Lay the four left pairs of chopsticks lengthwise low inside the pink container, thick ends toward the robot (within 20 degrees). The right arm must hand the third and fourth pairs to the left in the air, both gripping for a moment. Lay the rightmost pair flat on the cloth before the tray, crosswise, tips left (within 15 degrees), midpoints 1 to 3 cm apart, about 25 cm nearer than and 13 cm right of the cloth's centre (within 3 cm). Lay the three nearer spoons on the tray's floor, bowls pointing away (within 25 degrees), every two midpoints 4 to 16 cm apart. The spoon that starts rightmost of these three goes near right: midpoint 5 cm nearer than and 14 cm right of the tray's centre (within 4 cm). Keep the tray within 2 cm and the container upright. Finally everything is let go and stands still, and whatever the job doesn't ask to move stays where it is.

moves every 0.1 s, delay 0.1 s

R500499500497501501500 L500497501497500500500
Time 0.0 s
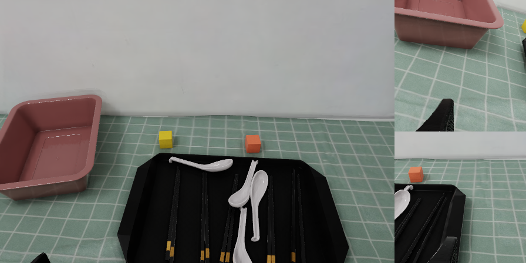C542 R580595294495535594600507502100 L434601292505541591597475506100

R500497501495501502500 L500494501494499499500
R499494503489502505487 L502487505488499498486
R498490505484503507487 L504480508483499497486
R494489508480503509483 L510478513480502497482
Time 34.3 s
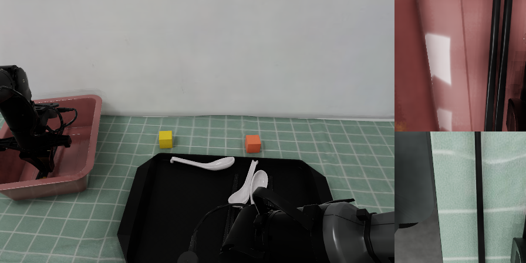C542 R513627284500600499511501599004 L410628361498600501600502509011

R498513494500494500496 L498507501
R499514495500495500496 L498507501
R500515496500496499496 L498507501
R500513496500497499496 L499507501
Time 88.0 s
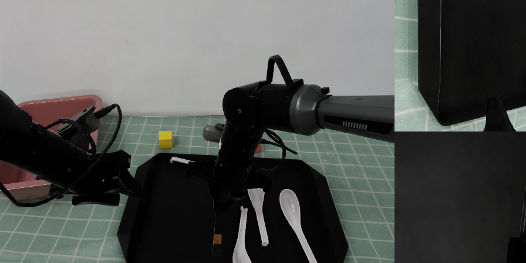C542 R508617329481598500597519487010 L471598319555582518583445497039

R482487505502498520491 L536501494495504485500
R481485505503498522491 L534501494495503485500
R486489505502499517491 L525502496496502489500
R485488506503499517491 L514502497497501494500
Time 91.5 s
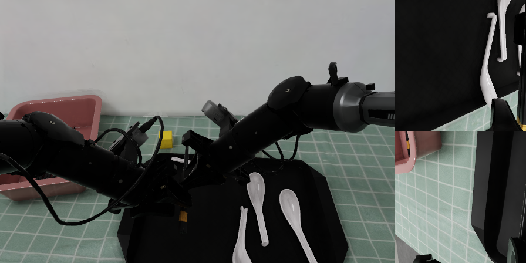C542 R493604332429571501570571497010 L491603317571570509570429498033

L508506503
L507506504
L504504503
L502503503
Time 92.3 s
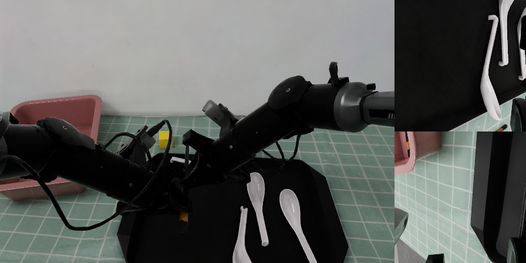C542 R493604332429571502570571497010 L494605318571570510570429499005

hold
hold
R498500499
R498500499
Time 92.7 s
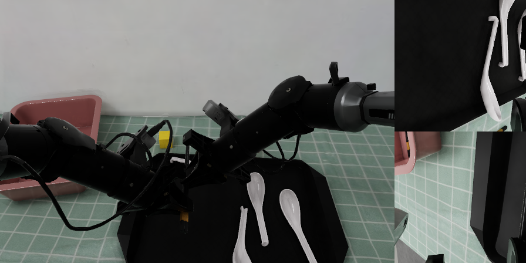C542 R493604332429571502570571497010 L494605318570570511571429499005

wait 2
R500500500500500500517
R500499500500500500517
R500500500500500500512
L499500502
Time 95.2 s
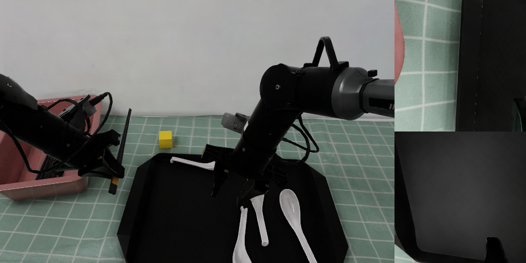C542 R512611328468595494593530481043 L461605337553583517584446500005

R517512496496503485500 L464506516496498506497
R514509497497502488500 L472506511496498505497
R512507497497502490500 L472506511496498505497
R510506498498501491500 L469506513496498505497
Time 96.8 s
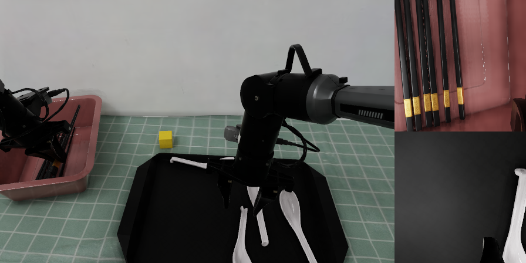C542 R518616326489599489597508476046 L424616356528595516595471506005

L493531504499497504497
L496524501498498503497
L498521500498498502497
L499520499
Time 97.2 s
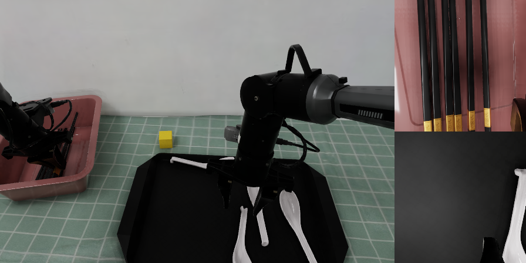C542 R518616326489599489597508476046 L421623358523596517597475507005

L500519498
L501519498
L501518498498499501497
L501517498
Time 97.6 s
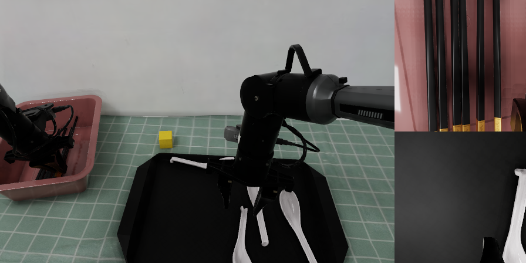C542 R518616326489599489597508476046 L420627358522596517597476508005

L502514497
L502513497
L502513497
L503512497
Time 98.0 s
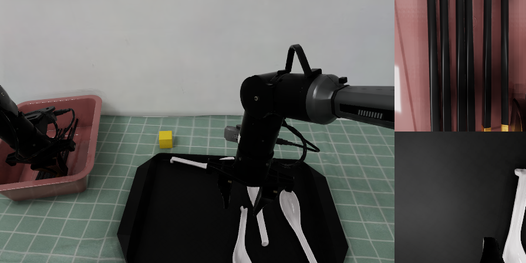C542 R518616326489599489597508476046 L420629358521596517597477509005

L503510497
L503509497498500500515
L503508496498500500515
L503508496498499500510
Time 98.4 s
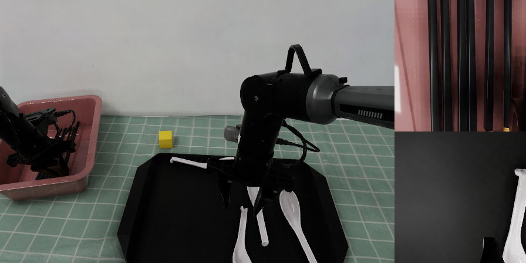C542 R518616326489599489597508476046 L420630358521596517597477509013

L502508496
L502507497
L502506497
L502506497
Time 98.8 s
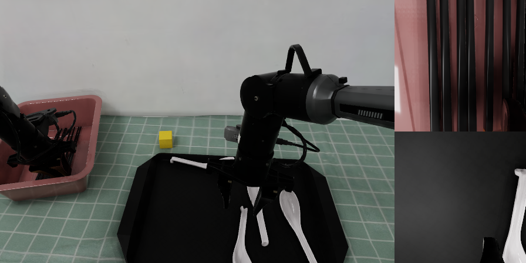C542 R518616326489599489597508476046 L420630358521596517597478509018

L502506497
L501505497
L502505498
L502505498
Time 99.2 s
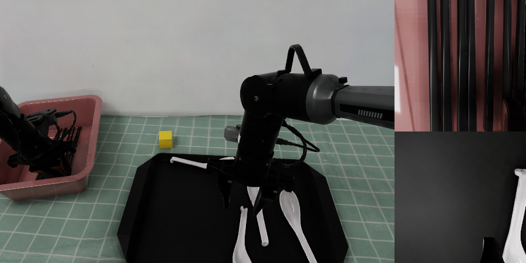C542 R518616326489599489597508476046 L420630358520596517597478509018

L501505498
L501505497
L502505497
L501505498
L501505498
L502505498
L502505498
L501505497
R501507498500499499500 L500497496
R501514496499499498500 L499488494
R503525494497499497486 L499475490498501499516
R504533492496500496486 L499462487499501499516
R503534492497500496493 L498454487500500500508
R502530494498500497494 L498448488501500500519
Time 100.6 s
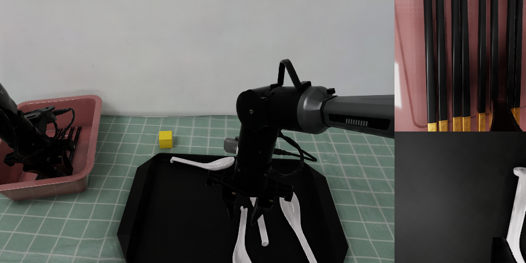C542 R519623324493598484597503477034 L421625356521597515597478509034

R501525495499500498495 L498447487501499500519
R501521496 L498448488502499500509
R501516498 L497451491503499500508
R501512499 L496456492503499501508
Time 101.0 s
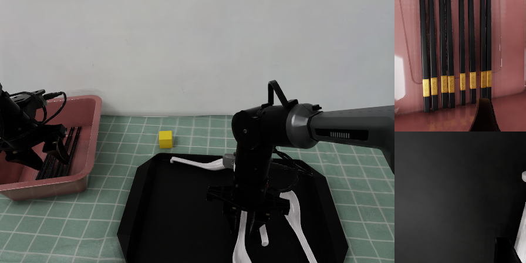C542 R520631322495598482597500477029 L422613352521597515597477509054

R500507499 L495467495
R500504499 L495477498
R500503499 L495483500
R500503499 L496485501
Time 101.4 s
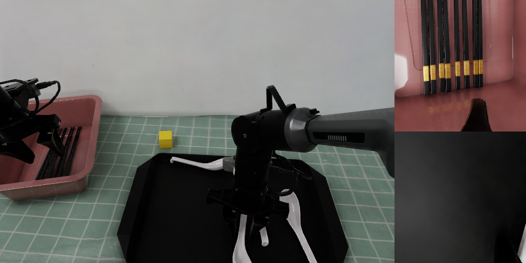C542 R520632322495598482597500477029 L422607350520597515597478509060

R501503499 L496485501
R501502500 L496485501
R500502500 L496487500
L497492500
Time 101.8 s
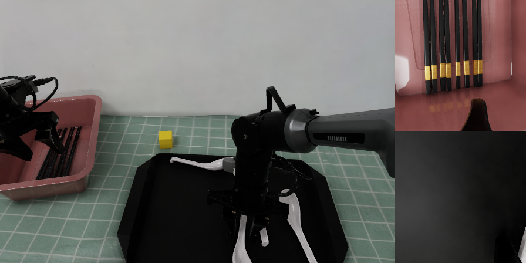C542 R520632322495598483597500477029 L421604350520597516597478509060

R500502500500500499471 L499496500
R500501500500500499471
R500501500500500500486
R499501500499500500488
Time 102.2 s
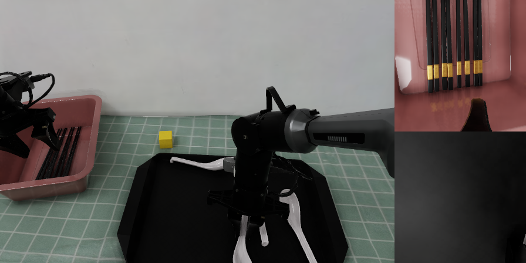C542 R520632322496598483597500477012 L421603350520596517597478510060

R499501500499500500488
R500501500500500500488
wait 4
R500494500
R500488500
R500482499
R499477500
R500473500501500501490
R500472501
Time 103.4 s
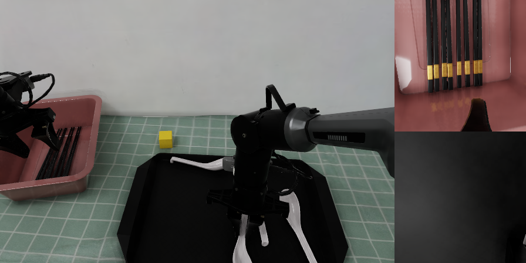C542 R520630322496598482597500477012 L421603350520596517597478509060

R500475501
R501477501
R501478500
R501478500
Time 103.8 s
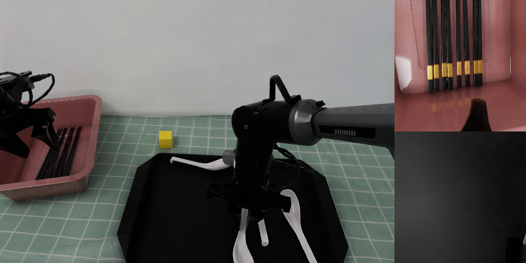C542 R519627322495598483597500477012 L421603350520596517597478509060

R501478501
R501480501
R501483501
R502485500
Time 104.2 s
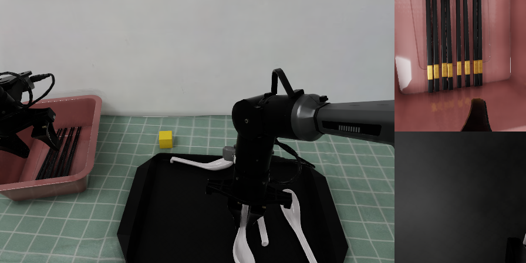C542 R519624322495598483597501477012 L421603350520596517597478509060

R502486501
R502486501
R501489501
R501494500
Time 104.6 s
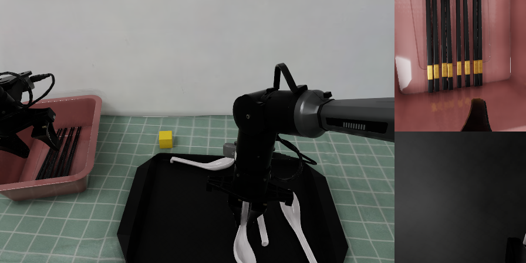C542 R519622322495598483597501477012 L421603350520596517597478509060

R501498500
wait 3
R499501499502498500490
R499502499503495500490
R499505499505491499490
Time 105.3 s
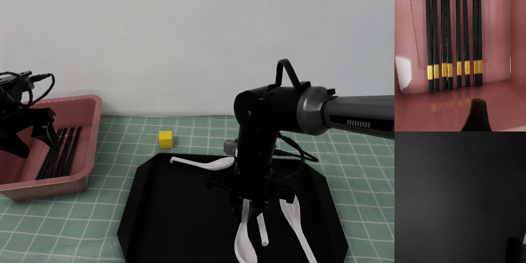C542 R520620322495599484597501477012 L421603350520596517597478509060

R497508499506487499490
R496507500507487499490
R497506501506489500490
R498504502504476502490
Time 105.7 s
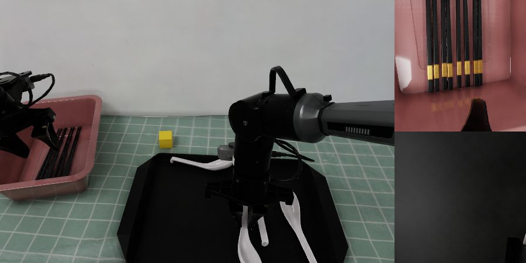C542 R519622321499599488599500489012 L421603350520596517597478509060

R498503502503463503490
R499502501503447504490
R499502501503438505490
R499502502502433505490
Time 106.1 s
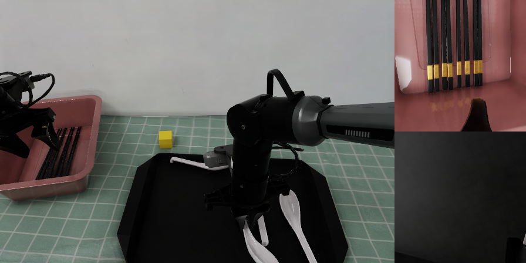C542 R519622321500599490595503531012 L421603350520596517597478509060

R498502501502431505490
R498502501502431506490
R497502501502431506490
R497502500501431506490
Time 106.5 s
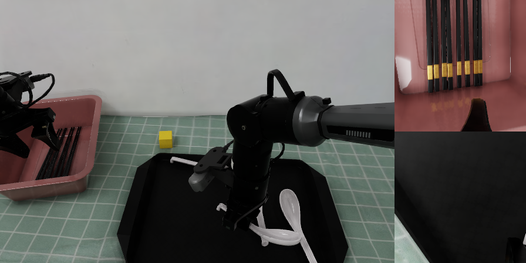C542 R520622322500600491546508588012 L421603350520596517597478509060

R498502499501431505490
R498502499501431505490
R499502498501431505490
R499502497501437505490
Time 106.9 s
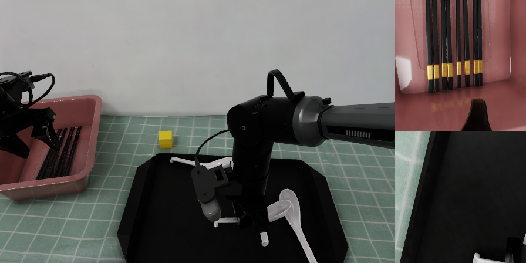C542 R519622322500600492471508595012 L421603350520596517597478509060

R499501497500442504490
R499502497501461502490
R499504497502476501490
R498506497504484499490
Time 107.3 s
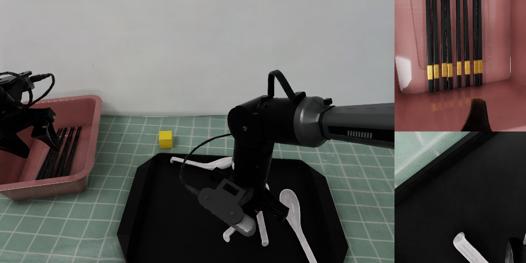C542 R519622322500600492423505564012 L421603350520596517597478509060

R496508498507483499490
R495510499509481499490
R494511500510479499490
R494511500511478498490
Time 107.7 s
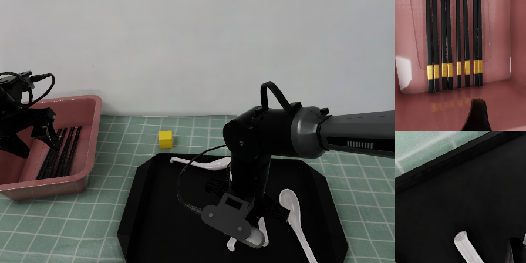C542 R519625320504600498413504549012 L421603350520596517597478509060

R494510500511478498490
R494511500510479499490
R495511500509481499490
R495508500507487500490
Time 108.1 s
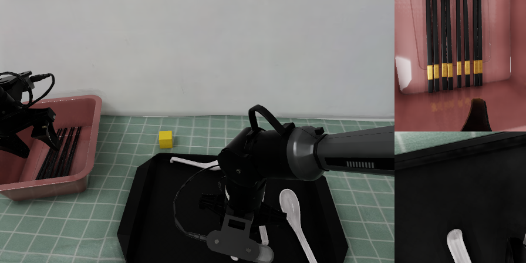C542 R518628320505599510404502527012 L421603350520596517597478509060

R496508501505491500490
R497508501503493501490
R497509500503494501490
R498509500502495500490
